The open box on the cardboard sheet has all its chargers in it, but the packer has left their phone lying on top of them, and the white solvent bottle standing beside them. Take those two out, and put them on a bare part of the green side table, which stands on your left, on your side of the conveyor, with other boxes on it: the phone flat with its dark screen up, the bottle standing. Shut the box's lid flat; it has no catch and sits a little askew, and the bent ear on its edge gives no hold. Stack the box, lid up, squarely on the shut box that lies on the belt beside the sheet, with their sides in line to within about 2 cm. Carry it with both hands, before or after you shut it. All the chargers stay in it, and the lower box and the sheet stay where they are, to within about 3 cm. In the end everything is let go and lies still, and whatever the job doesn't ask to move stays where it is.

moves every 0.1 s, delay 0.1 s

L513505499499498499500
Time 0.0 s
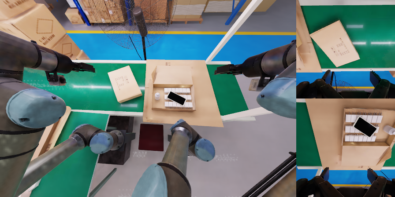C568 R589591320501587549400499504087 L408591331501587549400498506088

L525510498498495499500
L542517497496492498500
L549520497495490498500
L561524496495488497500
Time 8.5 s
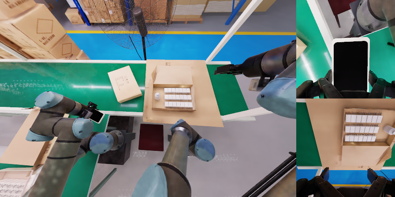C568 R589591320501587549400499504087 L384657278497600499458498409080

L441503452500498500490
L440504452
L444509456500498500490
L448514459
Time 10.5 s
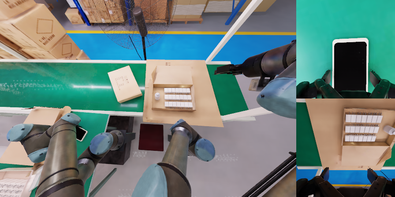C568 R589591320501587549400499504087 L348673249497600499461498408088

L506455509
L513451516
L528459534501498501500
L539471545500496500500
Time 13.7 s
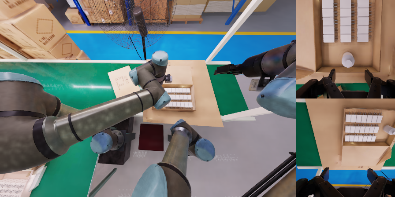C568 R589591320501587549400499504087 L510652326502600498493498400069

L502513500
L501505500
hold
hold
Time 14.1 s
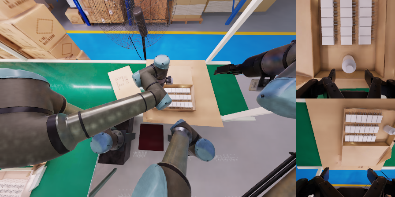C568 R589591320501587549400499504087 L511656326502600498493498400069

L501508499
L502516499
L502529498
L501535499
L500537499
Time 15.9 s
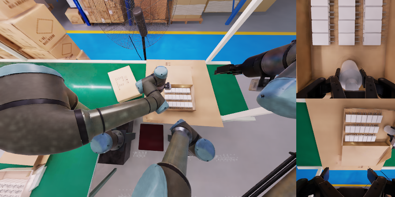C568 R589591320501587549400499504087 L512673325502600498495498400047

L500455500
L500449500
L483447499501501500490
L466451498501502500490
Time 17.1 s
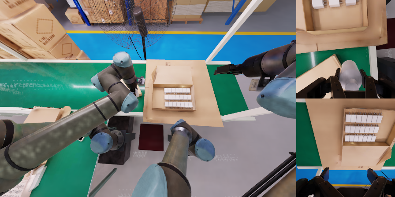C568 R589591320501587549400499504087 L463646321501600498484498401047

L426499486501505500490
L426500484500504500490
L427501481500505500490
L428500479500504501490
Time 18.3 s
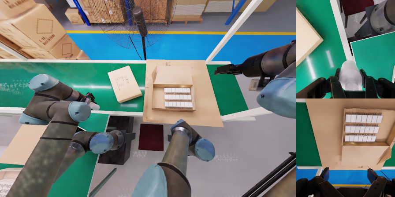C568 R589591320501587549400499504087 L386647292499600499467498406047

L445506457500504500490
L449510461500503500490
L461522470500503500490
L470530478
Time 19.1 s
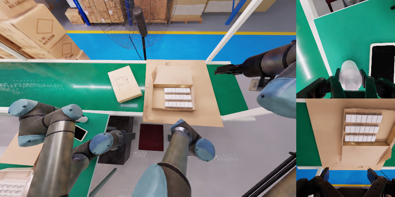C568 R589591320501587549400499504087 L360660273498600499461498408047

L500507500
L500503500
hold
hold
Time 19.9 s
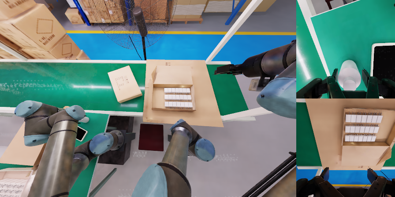C568 R589591320501587549400499504087 L360663273498600498461498408058

L500492500500501500505
L500485500
L500469500
L500461500
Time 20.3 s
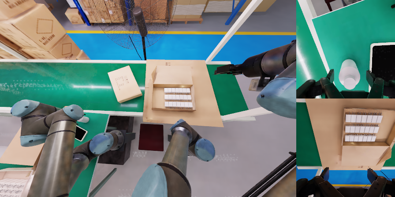C568 R589591320501587549400499504087 L360660273498600498460498408075

L505449505
L510444509501499500500
L530458524501497500500
L546476536500496500500
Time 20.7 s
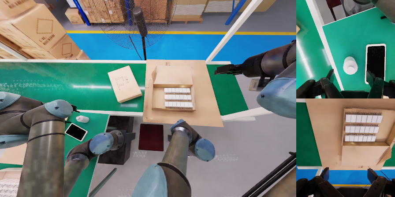C568 R589591320501587549400499504087 L363642276498600499461498408075

L560495545500496500493
L560500544500495500493
L562505541500495500490
L564505539500495500500
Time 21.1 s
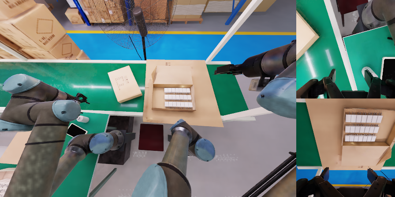C568 R589591320501587549400499504087 L381638289498600499466498406068

L566506535500495500493
L568506532500495499500
L570507526500495499493
L571506523500495499500
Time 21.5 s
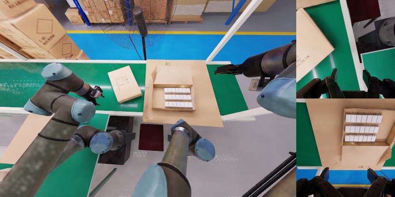C568 R589591320501587549400499504087 L408641304499600499473498404060

R501507503498500500500 L573506517500495500494
R501515506496500500500 L574506514500495500500
R503528511492501500490 L575507506500495500494
R503536514490501501490 L574507502500495500500
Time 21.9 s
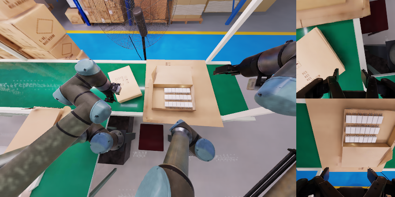C568 R589594322501589546400499504087 L435643310499600498479498402054

R505549520487502501480 L574507494500496499493
R505556523485502501489 L574507490500496499500
R506565526482502501478 L574508485500495499494
R506567527481502501488 L573508483500495500500
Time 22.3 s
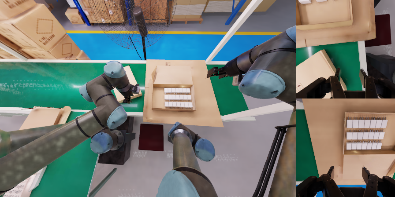C568 R591612329501595530400499507066 L463646307499600498484498401047

R506570526482502501479 L573508481500495500494
R506569525483502500489 L572508481500496500500
R505568520486502500484 L568513483500496500494
R504566517488501500493 L564518484500496499500
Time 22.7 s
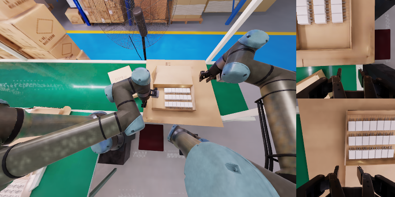C568 R594638338500600508400500510045 L489649301499600498490498400041

R502556511493501501492 L549526488500497499500
R501549507495500501500 L536530490
R500536502 L517528495
R499528501 L508524497500499500500
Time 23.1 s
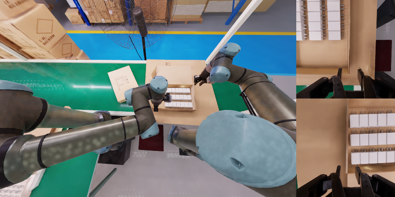C568 R595658342500600498401500511037 L506659296500600499493499400038

R499514500 L501514499
R499506500 L500506499
hold
hold
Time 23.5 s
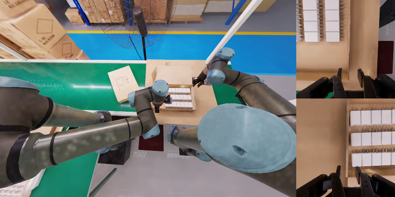C568 R595663343500600498401500510036 L508663296500600499494499400038

hold
R501507500 L500507500
R501514501 L501513500
R501522501 L502522500
R501526501 L502526500
R501526500 L501527499499499501494
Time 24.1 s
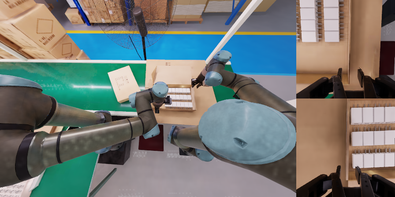C568 R595667343500600498401500510036 L508667296500600499494499400038

R500524500 L500525499499499501494
R500518499500500500495 L500519499500500500494
R500515499500500500495 L499515500
R501508500500500500463 L500507500500500500468
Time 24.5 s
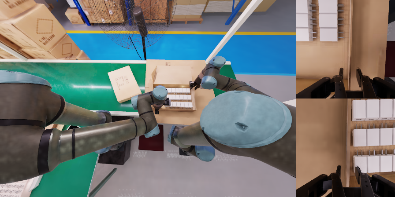C568 R595676343500600498401500510034 L508677296500600498495498400032

R501504500500500500468 L500504500500500500468
R501500500500500500470 L500501500500500500471
R500500500500500500486 L500501500500500500487
R500500500500500500493
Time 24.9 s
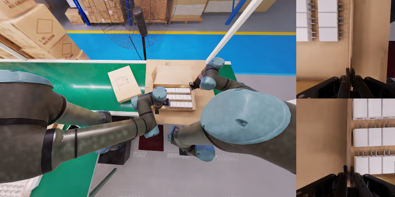C568 R595678342500600498401500511007 L508678296500600499495499400004

R500500500500500500493
R500500500500500500493
hold
R500495500 L500496500
R500490500 L500491500
R500481501 L500482500
R501475502502500499493 L501477500
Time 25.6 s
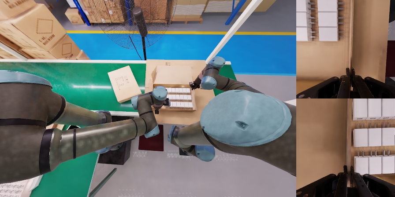C568 R595676342499600497401500511007 L508677295499600498495498400004

R501467502 L501470500501500499496
R501463501 L500466500
R490463500501503500493 L485466509502503500496
R479467499502506500493 L469469518501507500496
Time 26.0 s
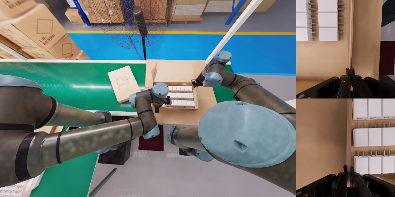C568 R595667342500600498401500510007 L508668295500600499495499400004

R466479498502510500493 L451481530501511500496
R461489498501512500493 L444491534500512499496
R457497496500513500493 L440499537500512500496
R457498496500513500493 L442500537500512500496
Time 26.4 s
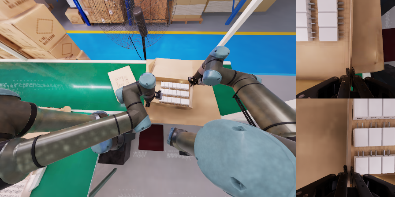C568 R582659341499600499403500523007 L490660306500600500482500402004

R457499495501513499493 L443500537500513500496
R456499495500513499493 L444501537500513500496
R455499494501513499493 L445500538500513500496
R454499494500513500493 L446501538500513500496
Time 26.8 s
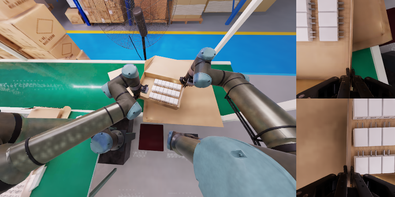C568 R566659339500600499408500539007 L469660320500600500466500406004

R453499495501513500493 L446500539500513500496
R452499495500513500493 L447500539500513500496
R451499495501513500493 L448500540500513500496
R450499495500513500493 L449500540500513500496
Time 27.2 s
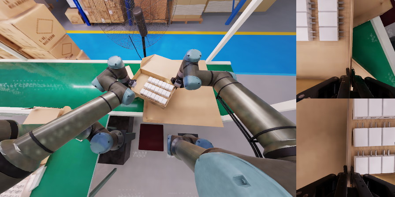C568 R548659337500600499416500554007 L449660334500600500450500413004

R449499495500513500493 L450500540500513500496
R448500496500513499493 L451500540500513500496
R447500495501514499493 L452501540501513500496
R447500496501514499493 L452501540501513500496
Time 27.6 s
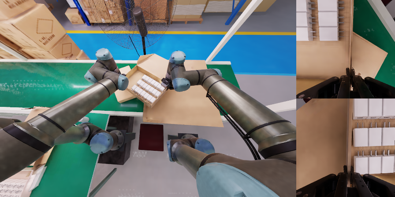C568 R528659335500600499426500567007 L431660349500600499436499423004

R445499496500513500493 L453500540500513500496
R444499497500513500493 L453500540500513500496
R443500496500513500493 L455500539500513500496
R443501496500513500493 L456501539500513500496
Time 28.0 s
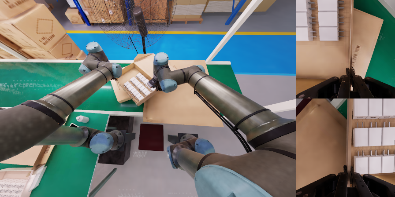C568 R510659333500600500437500578007 L416660362500600500426500433004

R442500498500513500493 L456500539500513500496
R441500498500513500493 L457501538500513500496
R442502499500512500493 L459501536501512500496
R445504498500511500493 L462503534500511500496
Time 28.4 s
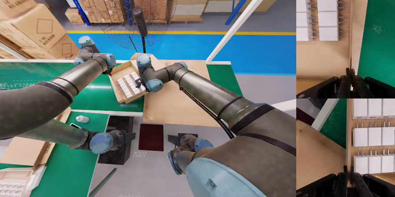C568 R486659332500600500453500588007 L399661378500600500414500448004

R453508499500509500493 L468508529500509500496
R460511499500508499493 L473512525500508500496
R475516500500505499493 L482516516501505500496
R486518501500503500493 L489517510501503500496
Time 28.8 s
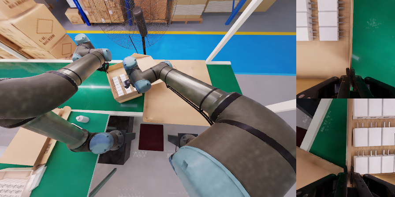C568 R469662332500600500463500593007 L388664387500600499409500459004

R496516500 L496514504
R499512499 L497512501
R500506499 L498506501
R501503500 L499504501
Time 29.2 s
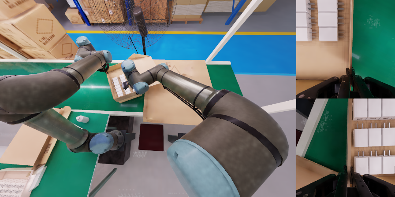C568 R467667332499600500465500594007 L386668389501600500408500460004

L499503500
L498502500
L498502500
L498502500
L499502500
L498502500
R501501500500500499519 L498502500500500501527
R501501500500500499519 L498502500500500501527
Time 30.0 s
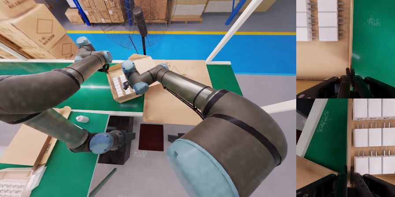C568 R467667332499600500465500594007 L386669389501600500408501460004

R501495500500500499519 L498497500500500501526
R499488500500500500508 L501490500500500500513
R499475500 L501476501
R499466500 L500466501
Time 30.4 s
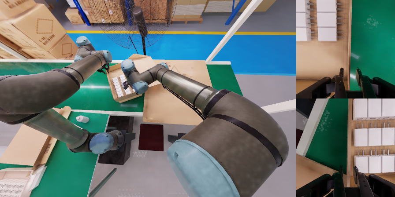C568 R467665332501600499465501594026 L386667389500600500408500460031

R508459508500501504500 L497454497
R516457516498501507500 L493447493
R534470533496502514494 L481444479500500500521
R543485543495502518494 L472448467500500500521
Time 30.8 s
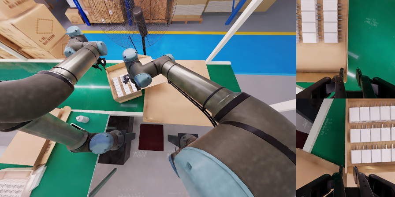C568 R471652336494600498466500594026 L384651387500600500408500460032

R553498550494503522490 L465455457500500500537
R552499549494503522500 L464460456500500500523
R552500549493503522492 L467467461500500500530
R552502549493502521500 L471471466501500500518
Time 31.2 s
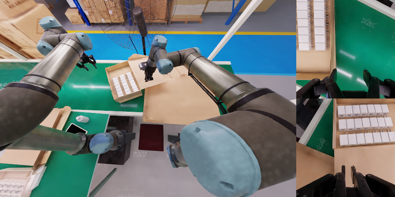C568 R489649353467594491469499595016 L372635373500600499408500460066

R552501550493502522493 L479479474500500500519
R552502550493503522500 L483483479500500500508
R552502550493503522493 L491491489500500500506
R552501550494503521500 L496494496
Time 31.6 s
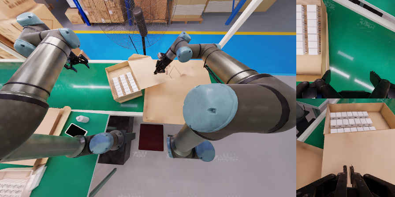C568 R506650369445582485472499596009 L365628364500600499408500460088

R550507547494502521492
R547514545494502521500
R532532531495502518495
R519544519496501514500
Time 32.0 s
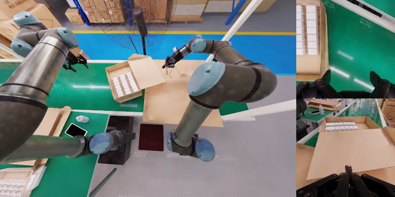C568 R526653388422560481476500597000 L364627363500600500408500460088

R503551505497500509500
R497550501498500507500
R483539495499500505500
R473531492499500504500
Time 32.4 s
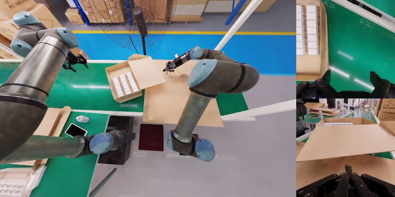C568 R528671391415549480477500597000 L364626363500600500408500460088

R465516490
R464508489
R470500491
R476498493
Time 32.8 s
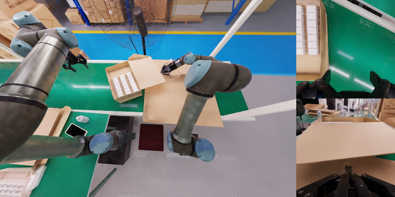C568 R516677388414547479477500597000 L364626363500600500408500460088

R487499496
R494499498
hold
hold
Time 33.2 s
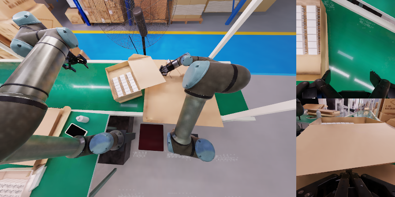C568 R511677386414547479477500597000 L364626363500600500408500460088

R501492500
R501486501
R502476501
R502470501
R501460501
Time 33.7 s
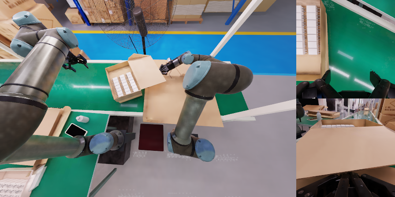C568 R512671386414547479477500597000 L364626363500600500408500460088

R500456501
R495447498
R490443496
R482438492
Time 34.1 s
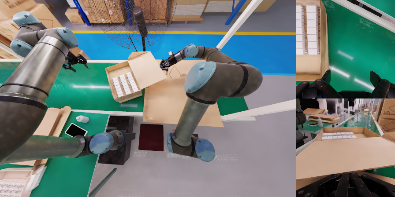C568 R511654386414547479477500597000 L364626363500600500408500460088

R477439490
R469442486500500499500
R464445485501500498500
R458451482501500497500
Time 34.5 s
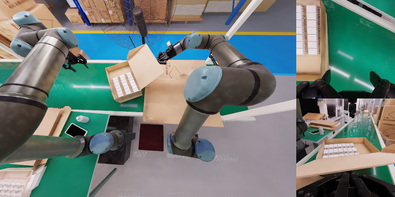C568 R502633382414547479477500597000 L364626363500600500408500460088

R455455480501500496500
R449463477501500496500
R446468476501500496500
R443477474502500494500
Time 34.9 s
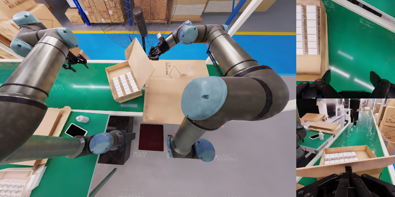C568 R485617375417552480477500597000 L364626363500600500408500460088

R442483474502500492500
R440492472503500490500
R440496473503500489500
R440505472503500488500
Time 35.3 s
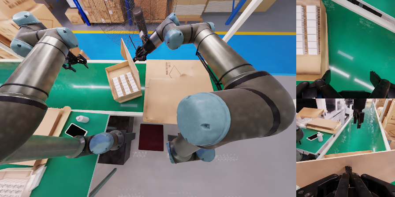C568 R463612365423561482477500597000 L364626363500600500408500460088

R441511473502500488500
R443521474503500488500
R445528476503500488500
R449536478503500488500
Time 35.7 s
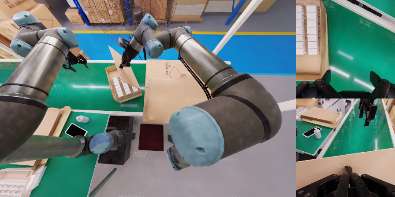C568 R444615357432571484477500597000 L364626363500600500408500460088

R452541479502500488500
R458548482503500488500
R462552483503500488500
R471553487503500489500
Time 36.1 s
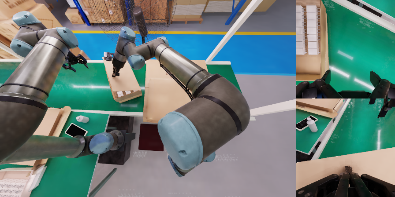C568 R424632348445582487477500597000 L364626363500600500408500460088

R477552490502500490500
R485546494502500492500
R489543495501500494500
R493534497501500496500
